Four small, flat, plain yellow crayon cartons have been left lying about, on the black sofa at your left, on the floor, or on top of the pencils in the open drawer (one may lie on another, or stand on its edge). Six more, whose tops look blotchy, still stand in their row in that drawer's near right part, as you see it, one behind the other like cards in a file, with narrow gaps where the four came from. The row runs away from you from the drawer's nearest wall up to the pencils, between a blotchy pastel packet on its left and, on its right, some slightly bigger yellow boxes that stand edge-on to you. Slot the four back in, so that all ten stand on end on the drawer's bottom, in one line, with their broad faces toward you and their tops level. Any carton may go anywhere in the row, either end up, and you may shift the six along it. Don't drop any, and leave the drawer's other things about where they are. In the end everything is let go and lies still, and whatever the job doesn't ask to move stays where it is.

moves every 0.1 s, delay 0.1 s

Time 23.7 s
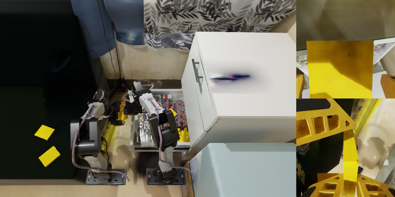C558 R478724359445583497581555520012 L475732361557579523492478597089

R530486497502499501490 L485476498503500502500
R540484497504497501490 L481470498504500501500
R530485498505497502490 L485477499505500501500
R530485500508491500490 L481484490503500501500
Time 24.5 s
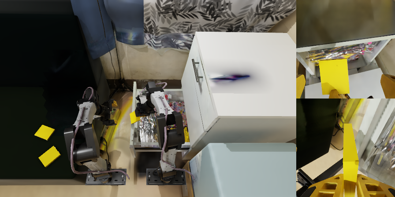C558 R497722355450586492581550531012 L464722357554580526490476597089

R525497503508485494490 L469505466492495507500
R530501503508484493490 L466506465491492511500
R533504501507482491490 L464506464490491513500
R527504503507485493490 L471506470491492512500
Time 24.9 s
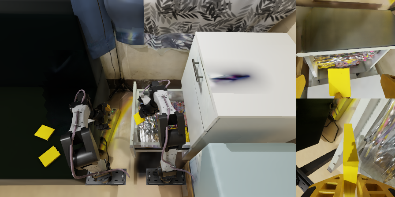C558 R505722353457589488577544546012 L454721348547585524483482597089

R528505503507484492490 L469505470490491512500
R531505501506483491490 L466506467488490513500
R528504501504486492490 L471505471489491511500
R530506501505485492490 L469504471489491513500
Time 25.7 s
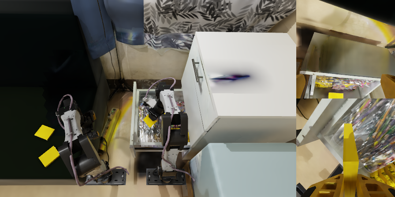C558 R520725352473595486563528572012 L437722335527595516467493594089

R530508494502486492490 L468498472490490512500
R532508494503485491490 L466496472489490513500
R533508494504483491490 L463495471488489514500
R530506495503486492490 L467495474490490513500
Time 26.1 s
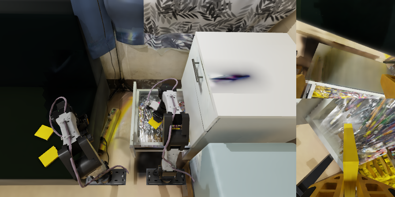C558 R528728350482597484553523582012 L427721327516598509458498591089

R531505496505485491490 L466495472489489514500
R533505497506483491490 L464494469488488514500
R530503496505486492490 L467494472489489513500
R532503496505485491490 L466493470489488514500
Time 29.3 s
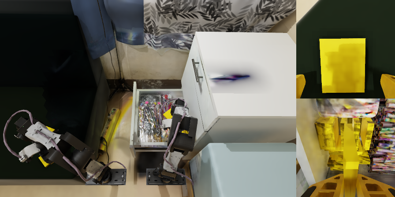C558 R559750346515599499498501600012 L384718296480595475427502568089

hold
hold
hold
hold
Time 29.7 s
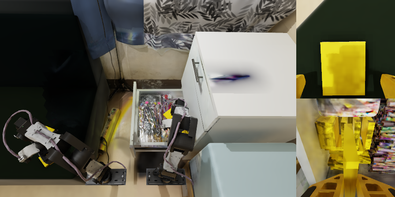C558 R560750346516599499499501600012 L384717296479594474427503568089

R501505501
R502509501502500500490
R503512500
R502511498
R501510499
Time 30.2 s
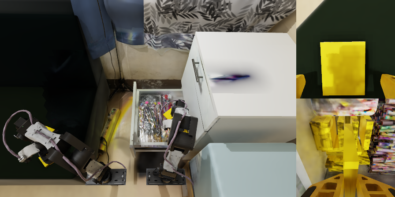C558 R561753347516599501500499600012 L384717296479594474427503568089

R501509499501499501490
R501508499
R501508499
R500507500
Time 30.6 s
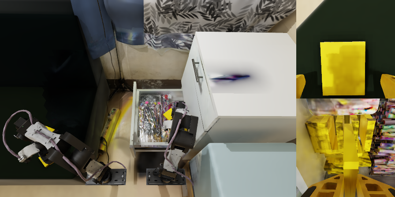C558 R562756347517599502501498600012 L384717296479594474427503568089

R499504500
R498502499
R498501500
R498501500
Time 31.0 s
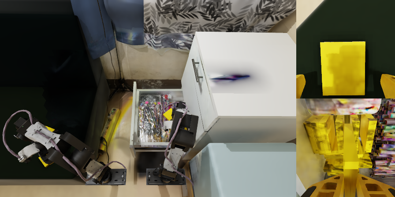C558 R562757347516599502501498600012 L384717296479594474427503568089

R498500500
R498500500
hold
hold
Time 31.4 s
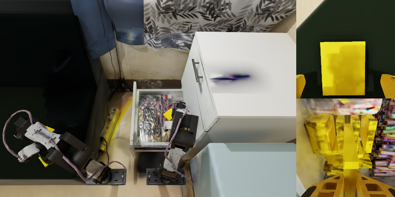C558 R562757347516599502500498600012 L384717296479594474427503568089

hold
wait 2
R498500501
hold
hold
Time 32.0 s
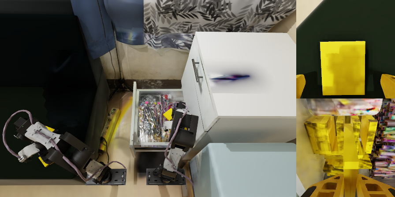C558 R562757347516599502499498600012 L384717296479594474427503568089

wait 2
R499501501
R499503501
R499506500
R499508500
R499509498
R500509498
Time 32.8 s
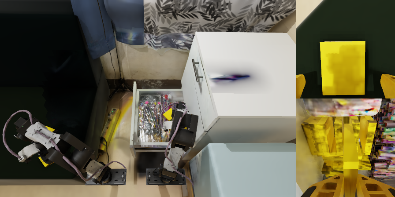C558 R562759347516599503499498600012 L384717296479594474427503568089

R500509498
R499509499
R499507499
R499507499
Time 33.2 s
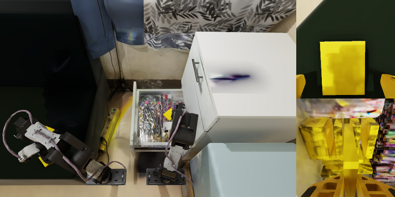C558 R562761347516599502499498600012 L384717296479594474427503568089

R500508499
R499508499
R499508498
R499509499
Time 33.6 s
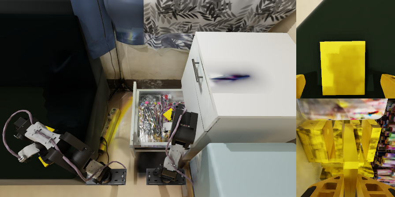C558 R562764347516599502499498600012 L384717296479594474427503568089

R500508499
R499505498
R499502498
hold
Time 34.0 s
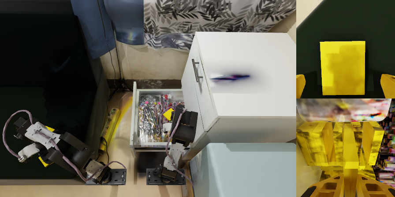C558 R562765347516599502499498600012 L384717296479594474427503568089

hold
R500511500 L500509500
R499520500 L501518500
R499528497 L502518500
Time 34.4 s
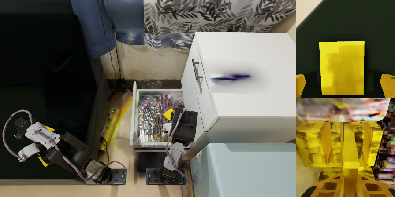C558 R562768348516599504499496600012 L383718297477594476427500568089

R498529495 L507516497499499497500
R499516508500500500490 L506510498
R500502519 L505508498
R500495531 L506508498
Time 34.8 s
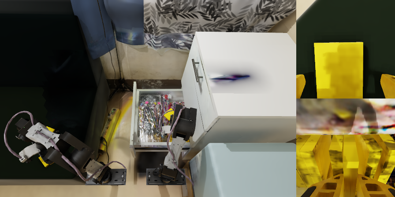C558 R562775347515599501499499600012 L383720297478594475427501568089

R500493538504500499490 L505508498
R500495532504500499490 L503513497
R499496525 L500517497
R500496518 L501517496
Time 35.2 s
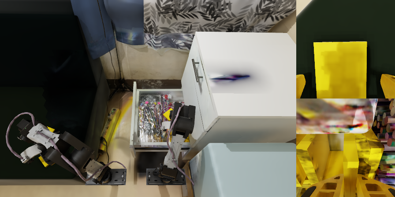C558 R562775355516599503498497600012 L383723296478594475427501568089

R500496516 L501514497499501498500
R501498506502501499490 L501508498
R501501497501501500490 L501504500499500499500
R501501496 L501502500499500500460
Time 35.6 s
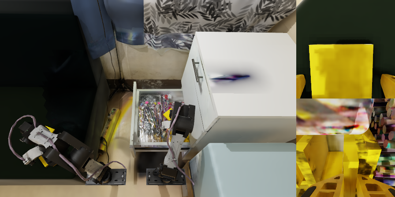C558 R562775355516599503499498600012 L384726296479595475426502568089

R500500497 L501502500500500500460
R500498501 L501502500499500500479
R501498502 L501501500499500500489
R501498502 L501501500500500500489
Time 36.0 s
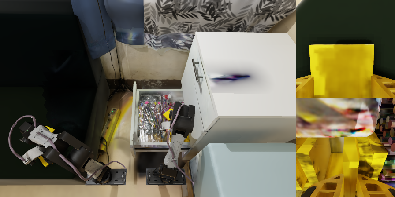C558 R561776354515599502499498600012 L384726296479595475426502568059

R501498502 L501501499499500500489
R501498502
R501498502
R501498502 L501501499
R501498501 L501501498
R501498501 L500487503501500502490
R501498501 L500472507502500504490
R501498501 L499471508503500505490
R501498501500500499514 L500460513504501507490
R500498501500500500511 L503453516504502506490
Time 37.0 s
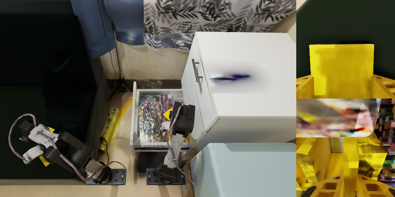C558 R561776354515599502499498600013 L385723296480595474426503568059

R501490504501500499508 L511452524504505505490
R502482506502500499500 L516457529506507505490
R502477508503500499500 L518464528506507504490
R503469512504500499500 L522472529506511501490
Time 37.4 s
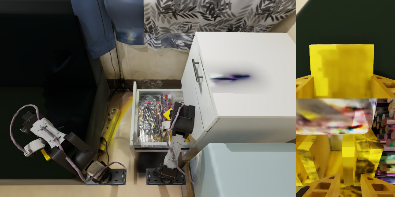C558 R561772355516599503499497600022 L392714303479595476432504573059

R503464514504500499500 L525478532506516499490
R504470515504500499500 L519482526505513499490
R491473511504499500500 L519485524505513498490
R477478500502498501500 L520487524505514498490
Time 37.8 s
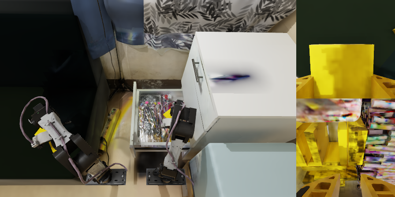C558 R562763356516599505499495600022 L399712310480596480442505581059

R473482496 L520488524505514498490
R466481499506494503500 L522490525505515497490
R464481500510492505500 L525492525505517495490
R469483501509492505500 L523492522505515496490
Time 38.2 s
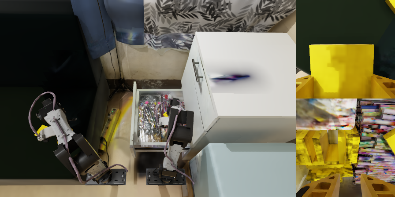C558 R553757356514598512493489599022 L406713318481597484455506589059

R468483504511490506529 L526495523504516495490
R466485503513487506529 L529498526504518494490
R461484500514485507513 L534499530504521493490
R460483500514484507500 L536501531504522492490
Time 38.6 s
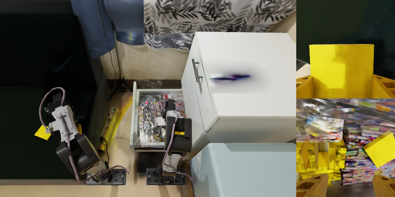C558 R544750357507595529484472595051 L414713326484598490471505596059

R471489499509488506500 L526501522503516494490
R471491499508488506500 L525502522503516493490
R467490500510486506500 L527503526503517493490
R472492499508488504500 L523502523503515494490
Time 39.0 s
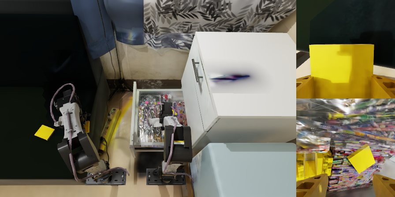C558 R535746358497591542476458588051 L422715332488599493488506599059

R469489499510487505500 L525501526504516494490
R467487500512486505500 L527500529505518494490
R472490498509488504500 L523499525504515495490
R470489499509488505500 L525499527505516494490
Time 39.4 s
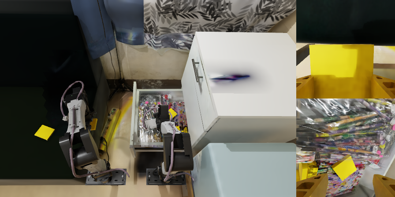C558 R526741360488583554469445578051 L430719338493600494504506600059

R466489499511487505500 L527498532506518494490
R471492498508489504500 L522496528506515495490
R470491497509488504500 L524497530506516494490
R467489499512487505500 L527497533506518494490
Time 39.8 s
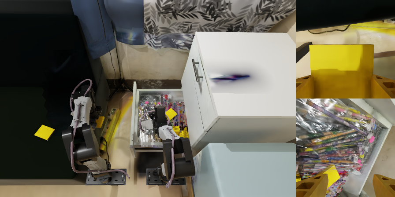C558 R519737361478575562465434567051 L436721344496600496518505598059

R472492498509488504500 L523495529506516494490
R471492497508488504500 L526496529506517493490
R466490498511486504500 L528497533507518493490
R472492497508488503500 L524496530507516494490
